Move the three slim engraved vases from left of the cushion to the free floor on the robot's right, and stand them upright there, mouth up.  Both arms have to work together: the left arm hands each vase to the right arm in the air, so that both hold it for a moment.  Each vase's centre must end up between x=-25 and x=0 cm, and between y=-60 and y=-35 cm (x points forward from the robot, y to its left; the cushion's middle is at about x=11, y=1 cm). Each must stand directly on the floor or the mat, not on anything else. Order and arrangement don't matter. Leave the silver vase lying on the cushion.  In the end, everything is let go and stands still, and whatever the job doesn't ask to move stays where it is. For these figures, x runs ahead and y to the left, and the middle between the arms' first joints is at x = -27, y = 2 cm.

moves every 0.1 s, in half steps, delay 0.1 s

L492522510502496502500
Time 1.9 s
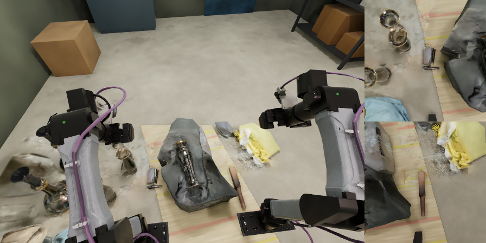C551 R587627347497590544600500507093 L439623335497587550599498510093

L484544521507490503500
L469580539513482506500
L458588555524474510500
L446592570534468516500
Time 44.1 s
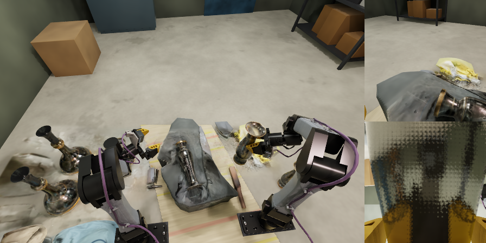C551 R573667351415545527468494406058 L461665361577506563564498423092

R610606499507546507490 L358632524455450497500
R609606495509548504490 L359636519455452499500
R611608493509548502490 L360642513453452497500
R610610487509550502490 L363648508451452497500
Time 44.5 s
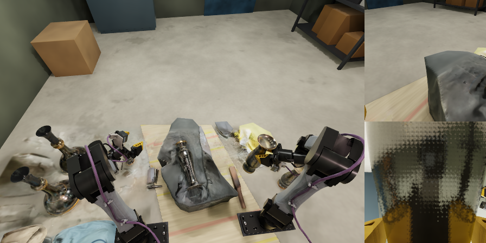C551 R590686348424545547445493417058 L436674369557514581582498442092

R611610485508550500490 L366650504448452496500
R608612477508554500490 L367654499449452498500
R607612475509554502490 L368656493447452498500
R597616473509552502490 L389668487450458495500
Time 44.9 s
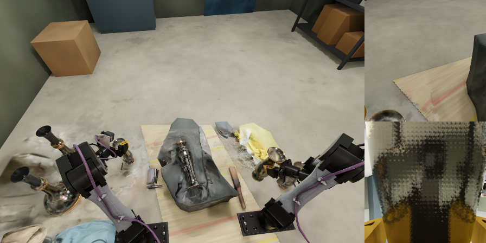C551 R607706343440546565425496434058 L411684374534525591593502464092

R589620475511548504490 L413682480454464493500
R566614481511538504490 L458678473459476488500
R547604489511530504490 L492664467466484484500
R533578500513520504490 L510624468473492485500
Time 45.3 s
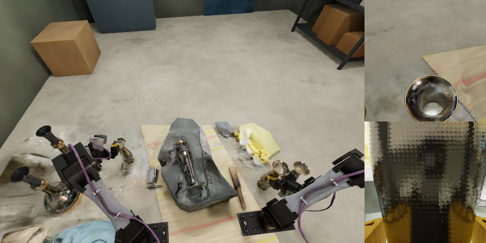C551 R618725338455547576413497451058 L395696377518534592598505479092

R530560508515514501490 L515592471479494486500
R524544508513510502490 L515572475481496487500
R515536505509508504490 L515570475483496485500
R506526499503508507490 L517572472481496485500
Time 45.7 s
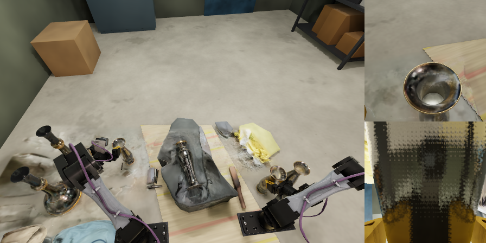C551 R620739337461547579410500455058 L395703376516538591598504481092

R501522496500508508490 L519572472480496483500
R500520492496506509490 L519566472480496483500
R498528488491506508490 L518552476485498487500
R498528488491506506490 L514536479488498488500
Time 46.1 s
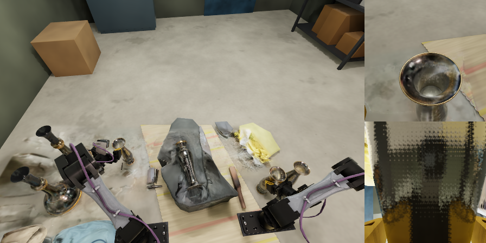C551 R621741337461547579410501456058 L395708375516541590598501482092

R498526488491506506490 L511522486492500491500
R498526488491506506490 L508512490495500495500
R497526486491504506490 L505506495
R497526486491504506490 L504502497
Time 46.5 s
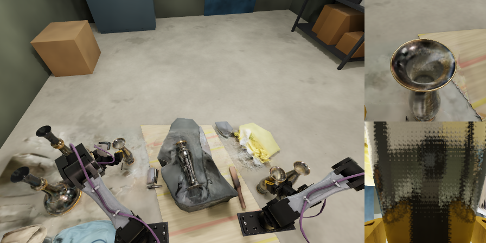C551 R621741337462547579410500456058 L397712373517544588598496483092

R497526486491504506490
R498526488491504506490
R496524491491502504490
R496524491489502504490
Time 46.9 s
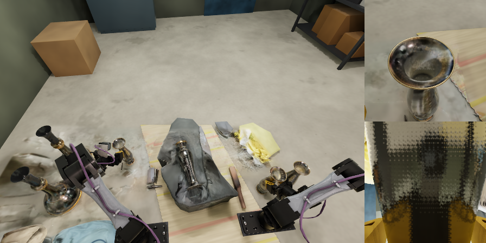C551 R621741337462545581409500458058 L397712372517544588598496483092

R496524489489502504490
R496524489489502504490
R496524491489502504490
R496524491489502504490
R496524489489500504490
R496524489489500504490
R496524489489500504490
R496524489486500503490
R496524489486500503490
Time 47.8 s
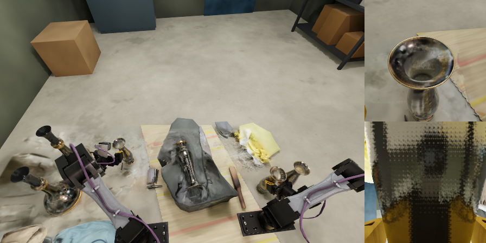C551 R621741337462544581409500458058 L397712372517544588598496483092

R496524489486500503535 L500524510
R496524489486500503535 L500548520
R496522491488500502530 L501582545
L499594569
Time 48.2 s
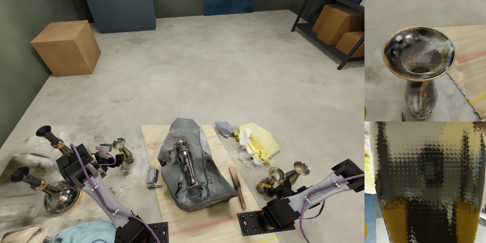C551 R621745335462550578410497457090 L397718372518546587598493483092

R505478495509502502500 L497574590507500507500
R510468488514500499500 L502550595509498506500
R517448472514502499500 L496518584509496506500
R523428463514502499500 L491502571509494504500
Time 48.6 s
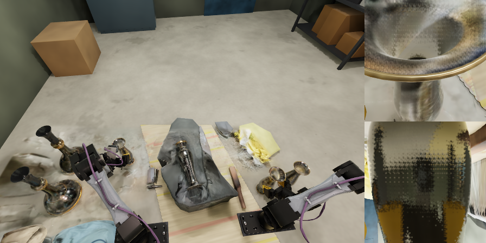C551 R621746333463552577409496459091 L399734380520547586598493481092

R525404459514500499500 L489492547507494503500
R528388458514498497500 L490490531507494503500
R523380459511496496500 L494490522504494501494
R515378460508494498500 L496492519504496501494
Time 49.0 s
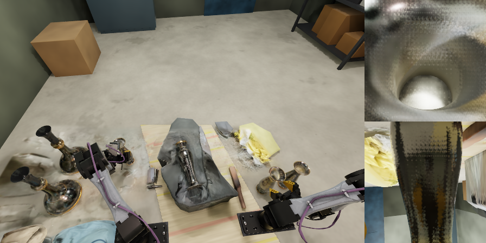C551 R627736325466550580407498463091 L399735386518546587598495482091

R505376464506492501500 L496492519506496501488
R499374465507490503500 L498490519506498501492
R494372471507488505500 L497490517504498501486
R489368474507486505500 L498492513504498501490
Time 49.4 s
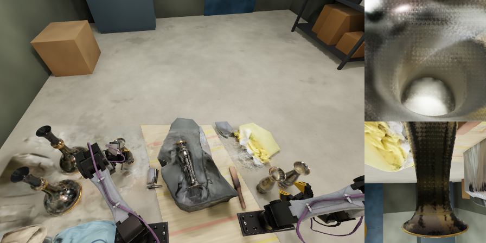C551 R630723320467550580408500462091 L398735387518546587598495483079

R477366484507482505500 L498494509502498502460
R466364492507478505500 L496496503502500502460
R447372508505474505500 L498500500500500500460
R432380519505470507500 L498502498500500502460
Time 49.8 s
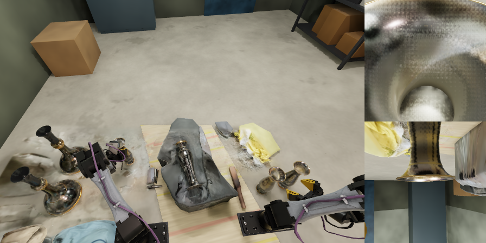C551 R630708316462550578410500456091 L398734389517544588599496483047

R413398533505466507500 L498500498500500502460
R398412542506464509500 L498502498500500502460
R388428542506466509500 L495484507505502503490
R386438541504468509500 L493466516509504506490
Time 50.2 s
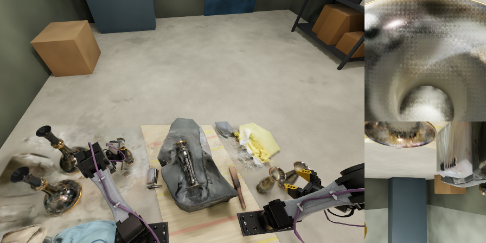C551 R622695320450550571418501442091 L398734389517544588599496483047

R387444538503470507500 L494420520514508508490
R391446537503472507500 L496374523518510509490
R391446535504476509500 L515326513518516509490
R393448535506480509500 L533276504518520509490
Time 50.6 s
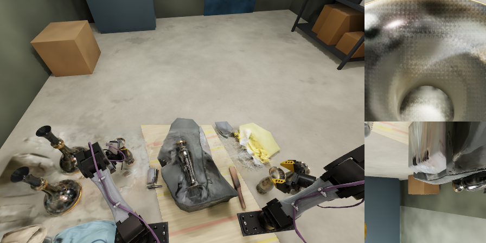C551 R604690327435551557435500424091 L399733388518546587598494483047

R394448533506482511500 L551242498525528512490
R398448532506482509500 L569234497529536513490
R405446533507482507500 L594256482527544511490
R405444533507482507500 L617288465519548504490
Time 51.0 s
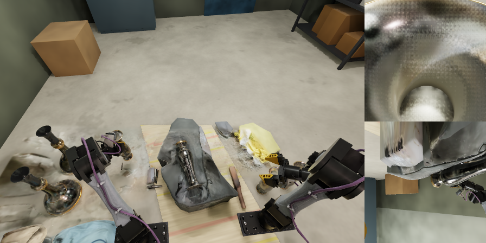C551 R589685330426550545447498416091 L402710386520546587598496480047

R406438530508482509500 L632314448512550500490
R406434528506482511500 L637324439510550498490
R410426528506480511500 L640324434511550496490
R414418529508478511500 L639322430513550495490
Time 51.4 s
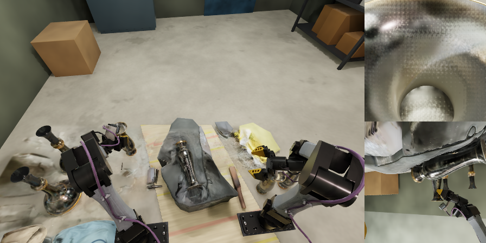C551 R572679334420551531463497407091 L418683380534545583593498463047

R423406535510476510500 L642324425513550495490
R427396535510474510500 L647330416511550494490
R429390524504470511500 L650338412509550492490
R429388512500468512500 L650338410509550492490
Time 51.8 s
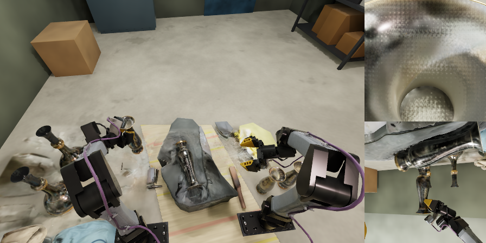C551 R561669339417552518479501402091 L435664372547546575585498448047

R429396500495468515500 L650336410513550491490
R427406492491466514500 L651332406515550491490
R429418483491466514500 L654340399514552489490
R431422479494466513500 L656348392512552488490
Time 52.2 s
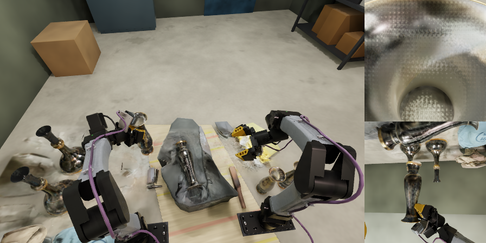C551 R553657343415552505495502400091 L452650363558548566576496435047

R440438473496470513500 L661362387510554488490
R446448472496474513500 L665374382509554486490
R454460472496480513500 L671398383509556486490
R461466477498484513500 L669418386508556486490
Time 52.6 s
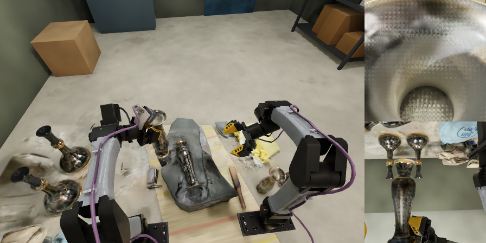C551 R544650341415551489513499401091 L477634351573548548556496418047

R472470481500490512500 L668454400506556487490
R481472487502494512500 L661482416504552489490
R486472491502498512500 L646502443506540489490
R486472492502498512500 L637514469508530488490
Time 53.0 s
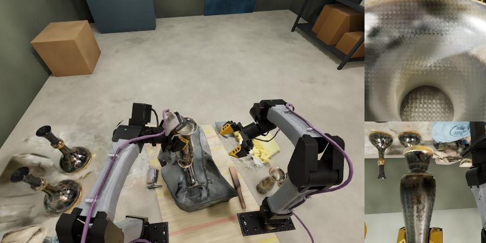C551 R541650340415551484517498401091 L505633337585548522529494404047

R486472492502498512500 L607506496508518488490
R486472492502498512500 L583488510512508488490
R488474492502498510500 L547466511514502487490
R491480496502498508500 L524452506515500485490
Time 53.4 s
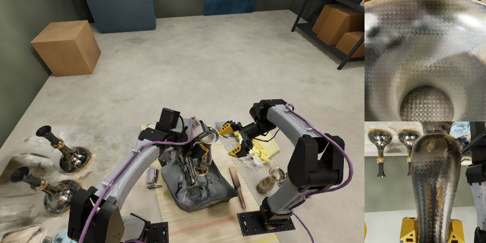C551 R540648339414549484517498402091 L522641335586550511518490402047

R495486497 L510450500515502485490
R497492496 L507452497513504485490
R500496498 L509454492513506485490
L508454490513506485490
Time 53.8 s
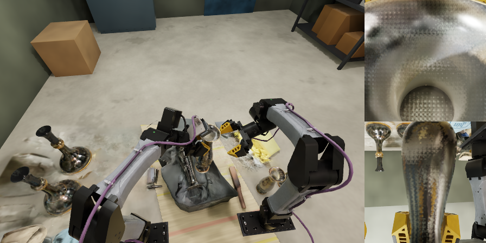C551 R539646339413546483518499402091 L523641337585550514521492403047

L506456491511506486490
L506460487510506488490
L503468483506506491490
L503476485505506493490
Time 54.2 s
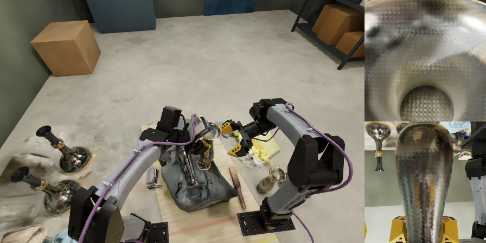C551 R539646339413546483518499402091 L524638337587546516521495402047

L502490489501504496490
L501500496
L500506498
L500506500
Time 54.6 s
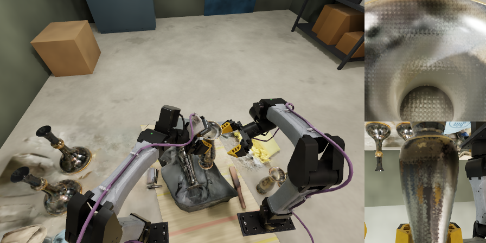C551 R539646339413546483518499402091 L524635336589543515518496402047

L500506500
L500504500
L500504500
L500504500
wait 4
R481504496
R462504491
R437506488
R422514489
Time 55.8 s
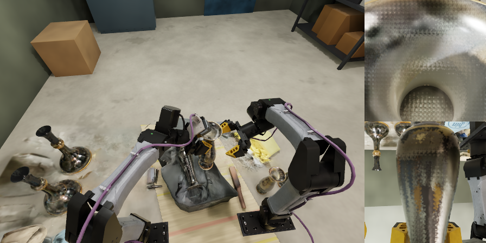C551 R536645337414547482521500402091 L524635336589543515518496402047

R424520496496508501500
R432518507496510503500
R448516516496512503500
R459514518499510504500
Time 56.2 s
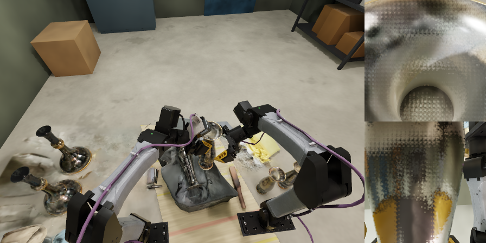C551 R524645332415548481522500402091 L524635336589543515518496402047

R475514519498510502500
R487514517500508502500
R493514516500506502496
R496516511
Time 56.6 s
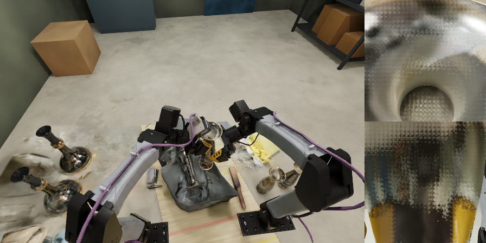C551 R521645333414547482519499402091 L524635336589543515518496402047

R498516509
R498516509
R497514507
R498506509
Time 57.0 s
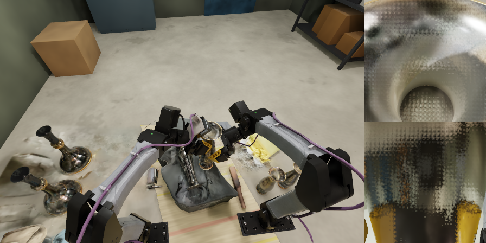C551 R521646334414547483518498402089 L524635336589543515518496402047

R497504507502500502491
R498502502500500500491
R500502500500500500495
hold
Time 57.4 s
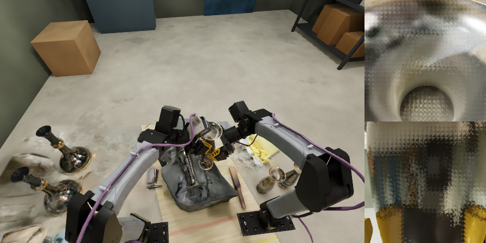C551 R520647335413547484518500402082 L524635336589543515518496402047

hold
hold
R500502500498500500460
R500502500498500500460
R500500500500500500460
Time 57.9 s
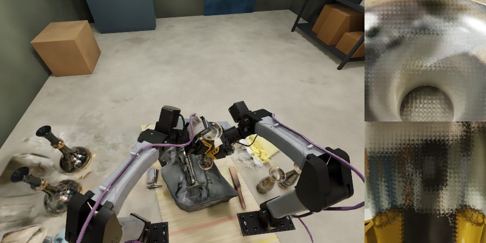C551 R520647334413547484518499402064 L524635336589544515519496402047

R500500500500500500460
R500500500500500500460
R498494500500500502490 L498508500498500502490
R496488499501498506490 L498516500496500503490
R496480499502498508490 L496524503493498505490
R493472497502498512490 L494532503491496508490
R491462496503496516490 L493544503490496510540
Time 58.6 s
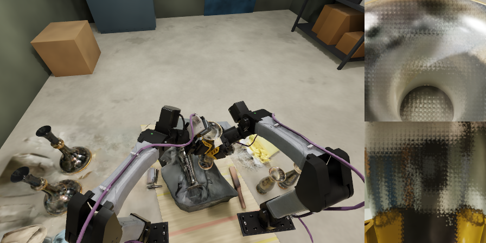C551 R520647334413547484518499402065 L524635336589544515519496402047

R489450494504494522490 L491556506486494513540
R516454501504502522490 L470554502486494513540
R545456510504508522490 L451550499486494513510
R594466521504524520490 L417544492488494512505
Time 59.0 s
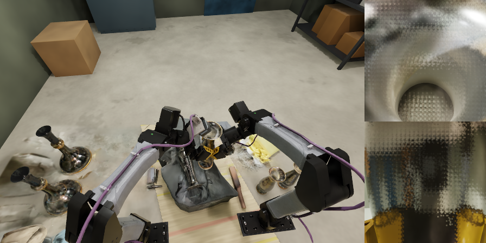C551 R520647334413547484518499402065 L524636336588544515519496402088

R631476525505538517490 L388538479490496512500
R651484520505548517490 L387520465493502507500
R651486511507550517490 L401506452494510501500
R647484504511552516490 L433500448493516497500
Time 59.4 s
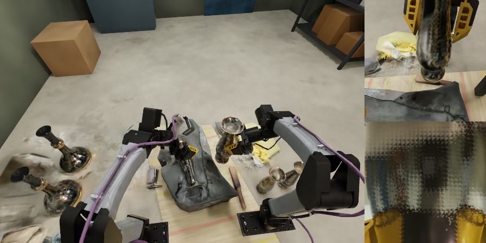C551 R545650343412546508490499401065 L508636338586546522526498403092

R643484501511552516490 L454490450495518493500
R643482493511554514490 L478488459495516493500
R642482489511554512490 L490496467493512495500
R647486482509556513490 L497504472489508498500
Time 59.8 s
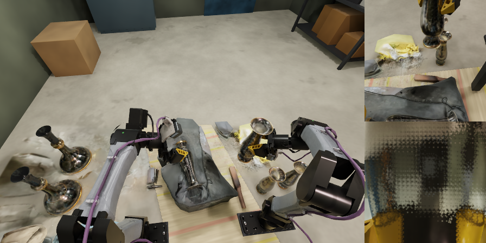C551 R573654345420546539457501410065 L501634334589543519521500402092

R648492477507556513490 L496508478490506500500
R651500471505554513490 L495508483490504500500
R650498467504552511490 L495508485488502500500
R651498458506550509490 L495508487488502500500
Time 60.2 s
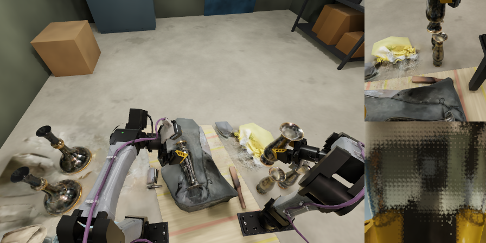C551 R598657342436545562431502427065 L501634333589542516518500402092

R654494456507550507490 L496508491490500502500
R651502446507550505490 L497508494492500502500
R645512439507548505490 L498508498492500502500
R635532431507546503490 L498506500
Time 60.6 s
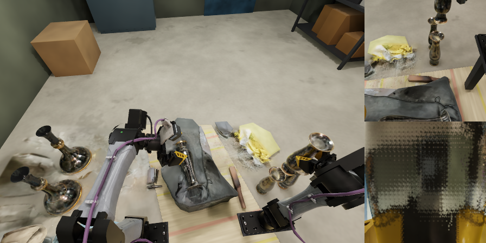C551 R626663332459544580411499455065 L500634331589542515517498402092

R633548427508544498490 L500504502
R617574428507542497490 L500504502
R605592431507538495490
R582614441507534495490
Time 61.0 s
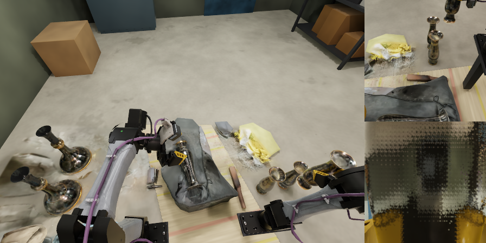C551 R645675320479545587402498478065 L500634331589543514517496402092

R561634447508532498490
R537648458507530503490
R530654464508528500490
R525654471507524497490
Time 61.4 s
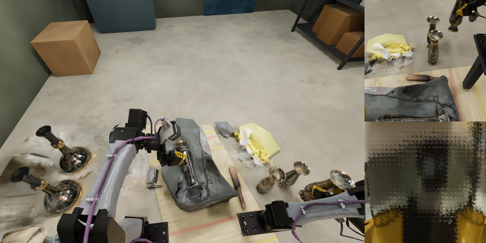C551 R653699311493545589400497493065 L500634331589543514517496402092

R524654475507522495490
R521642484509518494490
R516628489509516494490
R517598493509512494490
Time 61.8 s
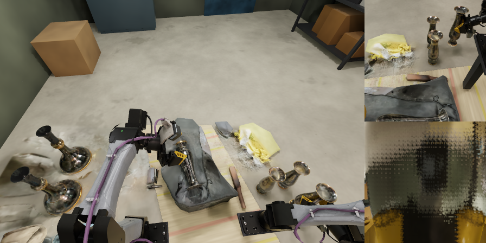C551 R652726307500546589400496502065 L500634331589543514517496402092

R525574493509510492490
R531552492509508492490
R525542493507506495490
R511532494504504501490
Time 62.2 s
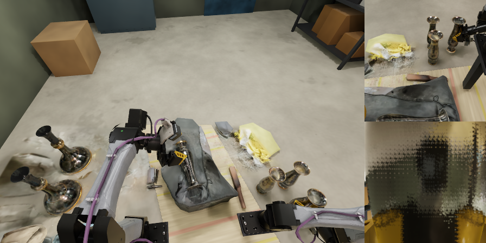C551 R653741306504547588400499505065 L500634331589543514517496402092

R497524494501504506490
R491518494500502508490
R491518494498502509490
R491512496500502508490
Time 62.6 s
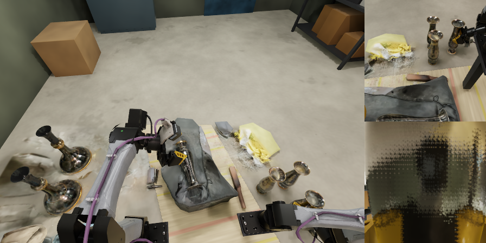C551 R653745305504550587400500504065 L500634331589543514517496402092

R493506497503504507490
R493506497503504507490
R493506497503504507490
R493506497503502507490
R493506497503502507490
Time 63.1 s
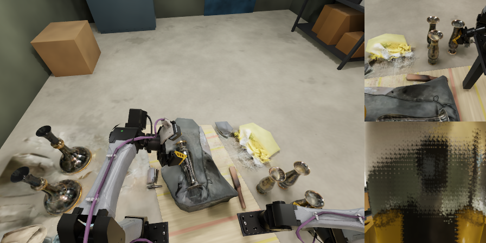C551 R653746305503551586400500504065 L500634331589543514517496402092

R493506497503502507490
R492506500503502507490
R492506502
R490506502
